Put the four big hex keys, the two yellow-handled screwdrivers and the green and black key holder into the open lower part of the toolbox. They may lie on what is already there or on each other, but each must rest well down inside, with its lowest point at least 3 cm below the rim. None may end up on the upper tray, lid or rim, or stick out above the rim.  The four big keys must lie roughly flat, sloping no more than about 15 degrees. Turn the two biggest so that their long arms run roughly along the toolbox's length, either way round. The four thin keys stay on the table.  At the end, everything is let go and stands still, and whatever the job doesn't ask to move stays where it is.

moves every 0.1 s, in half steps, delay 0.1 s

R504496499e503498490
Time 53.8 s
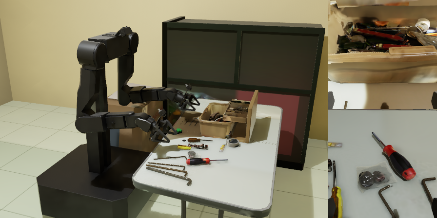C520 R515679643586539467465498406099e399675673 L554681755587538469466500406099e444675805

R518480497502496499500e513494463 L499504503
R535464495504488500500e526484423 L499504503
R549438488503484501500e543472383
R551428482500482506500e550454358
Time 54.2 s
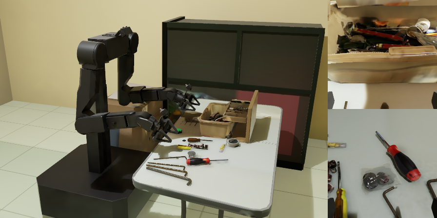C520 R519676641586543473469503405099e402671661 L554681755587538469466500406099e444675805

R542432488501478514500e550432346
R526438484502478521500e546412343
R505444474501482530500e540392347
R483458466499488537500e529376360
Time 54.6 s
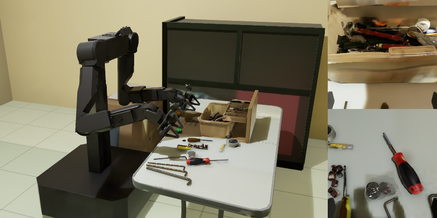C520 R523670637578561486479506402099e410656633 L554681755587538469466500406099e444675805

R464466456501492540500e519368377
R444474449500496545500e503368398
R433476442500504543500e495376420
R434476451499506537500e488394440
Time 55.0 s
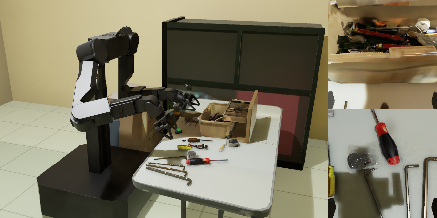C520 R512668626553584489476503403099e412633613 L554681755587538469466500406099e444675805

R444480466499504526500e487420460
R466482485501502513500e489450478
R487486501e496478491
R501486513
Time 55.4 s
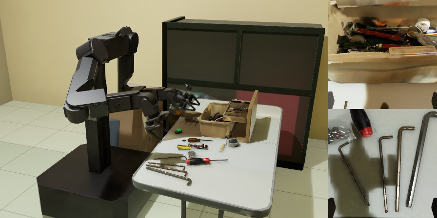C520 R503667619540591487471499404099e410621606 L554681755587538469466500406099e444675805

R503488514
R503488514
R502488512
R502488512
R503490507
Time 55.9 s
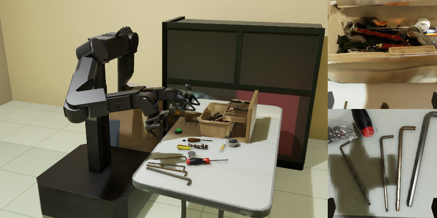C520 R504666621541590488472500404099e410621606 L554681755587538469466500406099e444675805

R501494504
hold
hold
hold
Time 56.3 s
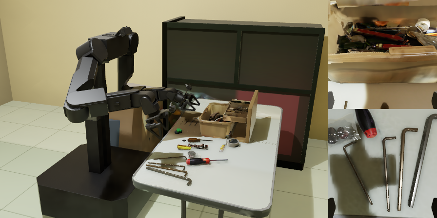C520 R504665621541590488473500404099e410620606 L554681755587538469466500406099e444675805

hold
R495524508501488502495
R488546520501478502495
R478568515500480504490
R469584514499480509490
R471582509499480509490
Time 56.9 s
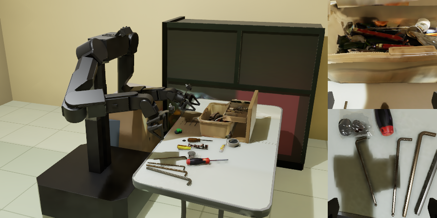C520 R503672629545589497494500400086e408621606 L554681755587538469466500406099e444675805

R473582497499484509490
R472588487497486510490
R470590488497486510490
R470590490498488511490
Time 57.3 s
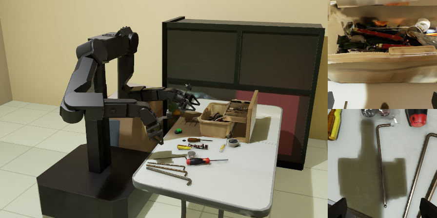C520 R500682635545589506513501401072e407622607 L554681755587538469466500406099e444675805

R473586487497488510490
R481566484497496510490
R484564481497504510490
R492562486500504504490
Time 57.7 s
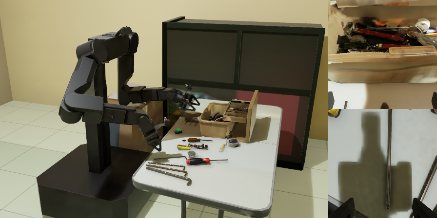C520 R498690635543590508521499402055e407623607 L554681755587538469466500406099e444675805

R489566489500504506490
R487556488499506509490
R490548487500506506490
R493546488500506506490
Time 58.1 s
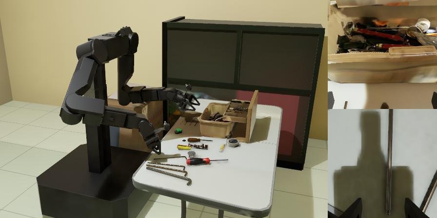C520 R498695635543590509522499402040e408625608 L554681755587538469466500406099e444675805

R489544487498506507490
R489542487500506506493
R489540487500506506500
R490542487500506506500
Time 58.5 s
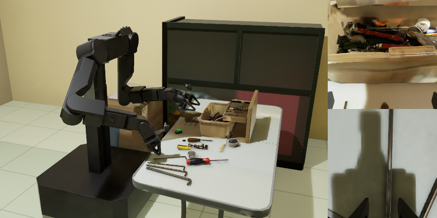C520 R498697635543590508521499402030e408626608 L554681755587538469466500406099e444675805

R490542491500506506500
R487544490500506506500
R487542490500504506500
R489542487498506507500
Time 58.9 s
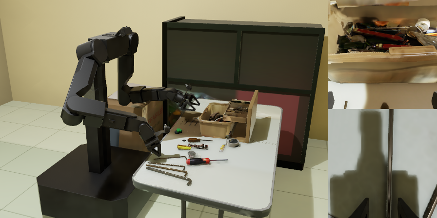C520 R498699635543590509522500402030e409626609 L554681755587538469466500406099e444675805

R490540487498506507500
R490536491500506506500
R489532487500506506500
R489532489500506506500
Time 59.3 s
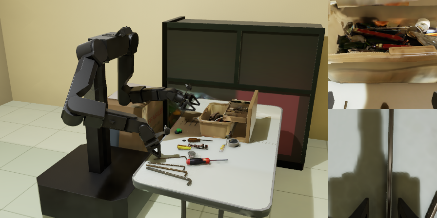C520 R498700635542590509521499402030e409627609 L554681755587538469466500406099e444675805

R490532487500506504500
R489532489500504506495
R490522491500504504495
R498510494499502503490
R499506498498500501490
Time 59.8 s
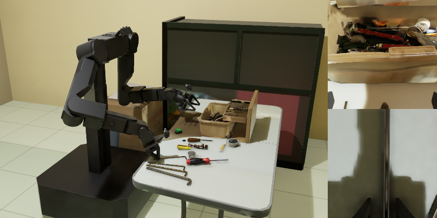C520 R497703633541591508519500402022e409628609 L554681755587538469466500406099e444675805

R500504500500500500490
R500504504503500501492
R498504505501500502493
R498504507501500502495
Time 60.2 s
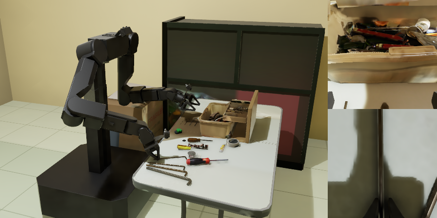C520 R497703632541591506518498402007e409628609 L554681755587538469466500406099e444675805

R498504511503498501495
R498504511503498501495
R498504511503498501495
R498504511503498501505
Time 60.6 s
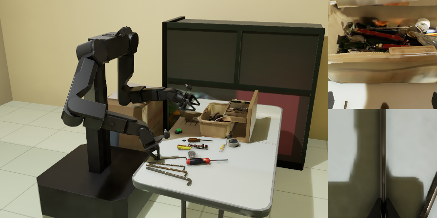C520 R497703632541591506518498402005e409628609 L554681755587538469466500406099e444675805

R498504511
R498504511
R498504511
R498504511
R498504511
R498504511
R498504511
R498504511
R498504511
R498504511
R498504511
R498504511
R498504511
R499470513
R499434513
R516406526496488495500
R539386541493478488500
R564398550493472483500
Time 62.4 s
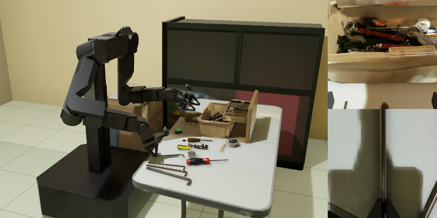C520 R496696635535593508521500402005e410626609 L554681755587538469466500406099e444675805

R567422562493470483500
R561444569495472487500
R559450580498468488500
R560446571495470487500
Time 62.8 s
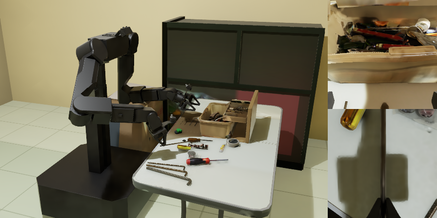C520 R507688645537592511539495408005e418627609 L554681755587538469466500406099e444675805

R561444562494472485500
R558450561495472487500
R557454557494474490500
R558454555494474490500
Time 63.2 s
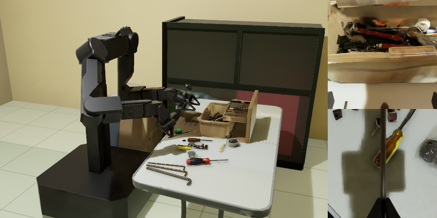C520 R516682659539591516556490418005e429629612 L554681755587538469466500406099e444675805

R559460546492476490500
R559466537490480491500
R559466537493480492500
R558468540493480492500
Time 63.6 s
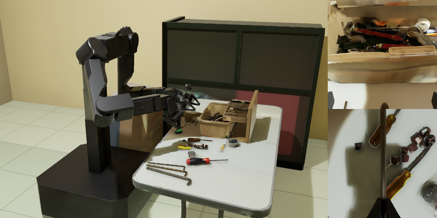C520 R525677670539590520570485430005e442630616 L554681755587538469466500406099e444675805

R559468537493480492500
R558470540493480492500
R562470538493482492500
R563472540493482492500
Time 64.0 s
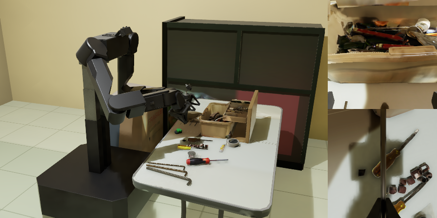C520 R534674681538589523580480444005e455628622 L554681755587538469466500406099e444675805

R560472539493482492500
R560474539493484492500
R562476538493484492500
R561476541493484494500
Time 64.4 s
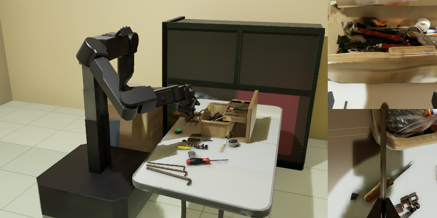C520 R544672692538589525587475457005e467625629 L554681755587538469466500406099e444675805

R562478538493484494500
R562480538493484492500
R563482536493486494500
R560482539493486494500
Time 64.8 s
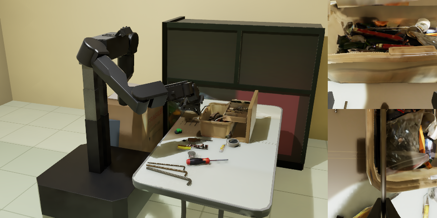C520 R553670703536589528592472471005e479621639 L554681755587538469466500406099e444675805

R563482536493488492500
R558482533493488494500
R542484514494494496500
R539484506496498495500
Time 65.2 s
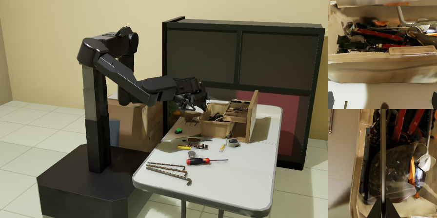C520 R562669713535589529593469482005e488616649 L554681755587538469466500406099e444675805

R536488505496496495500
R536486510495496498500
R533480513496496495500
R529482504498498494500
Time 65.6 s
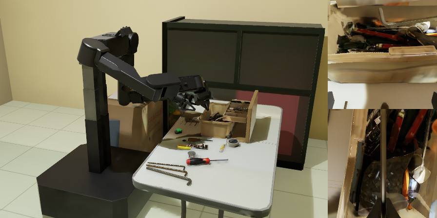C520 R566669717534589530594468487005e492613655 L554681755587538469466500406099e444675805

R524486495
R523486493497500497500
R523482500496498495500
R526480501498498494500
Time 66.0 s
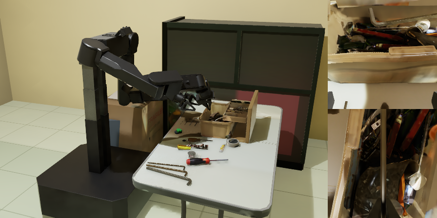C520 R568670719534589529594468490005e494611658 L554681755587538469466500406099e444675805

R523480500
R518484491
R515484488
R513484489
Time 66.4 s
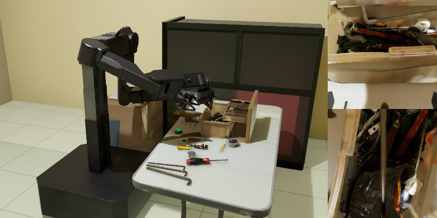C520 R569670720534589530594468491005e495609661 L554681755587538469466500406099e444675805

R513484489
R513482489
R513482489
R512486491
R506494493
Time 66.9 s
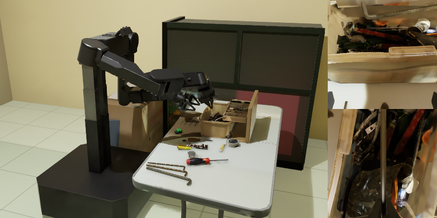C520 R571668719535589530594466491005e496608660 L554681755587538469466500406099e444675805

R502498495
R500498496
R500498496
hold
R505526502
R510554505
R508578503
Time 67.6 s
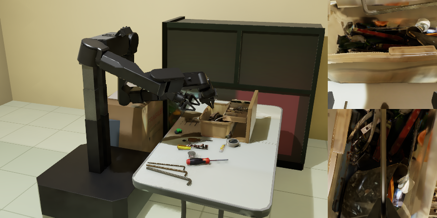C520 R573670718537588530593464490005e496609662 L554681755587538469466500406099e444675805

R502584516
R498584516
R499578509
R499556503
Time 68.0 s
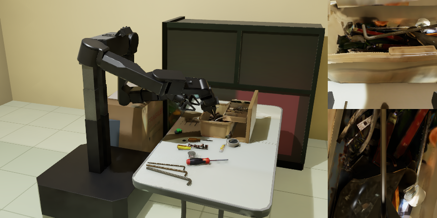C520 R575683720537588530593464491005e498610670 L554681755587538469466500406099e444675805

R497542503
R496528506
R493524509
R491520510499498503514
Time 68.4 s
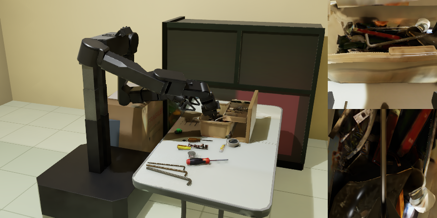C520 R576686719537588529593465490005e499611674 L554681755587538469466500406099e444675805

R489518511499498503509
R489516511499498503505
R490514513
R490514513
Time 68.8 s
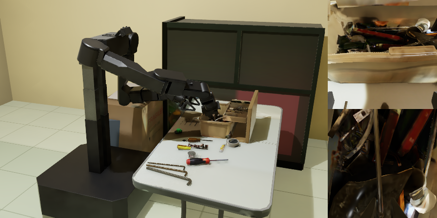C520 R576687719536589529593465491015e499611674 L554681755587538469466500406099e444675805

R490514513
R487492510
R484470504
R482436509506496498500
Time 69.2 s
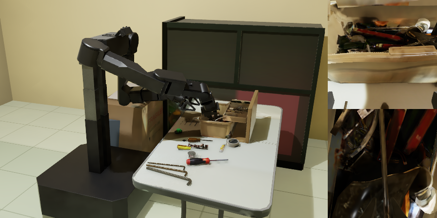C520 R575687718535590525594467490015e498611672 L554681755587538469466500406099e444675805

R483414511507494495500
R479400506507492495500
R476388505506492493500
R472386487505494490510
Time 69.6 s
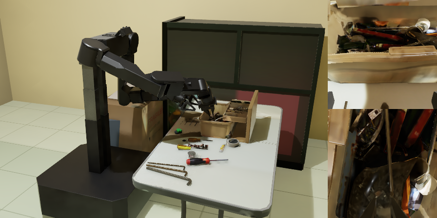C520 R569675716533591525595469488015e495611661 L554681755587538469466500406099e444675805

R460396475505492492510
R473432485505492492507
R492456501503492490500
R498470516502492493500
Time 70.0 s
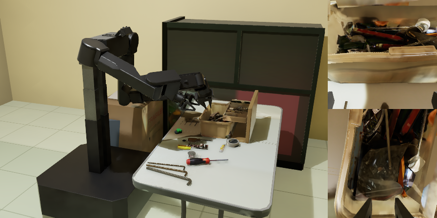C520 R565666710534591526594469488023e491610651 L554681755587538469466500406099e444675805

R496472519504494494500
R498472518502494495500
R498472516502494495500e502484495
R500476511502496495500
